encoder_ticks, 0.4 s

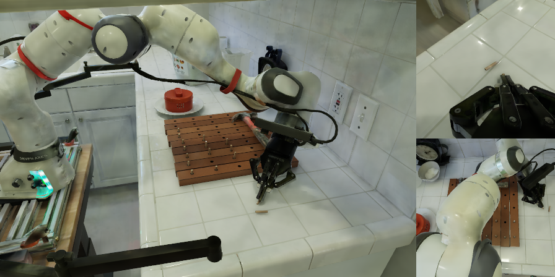R joints -10 56 -8 -63 -31 92 -50, 593 -321 15, -53 -49 -69, -68 74 0, 4. Camera 344 -796 500, 19 83 -52, 97 -23 0
1938,2688,1954,1327,1696,3099,1484,4

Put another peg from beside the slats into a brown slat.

1885,2435,2001,1046,1740,3222,1456,0
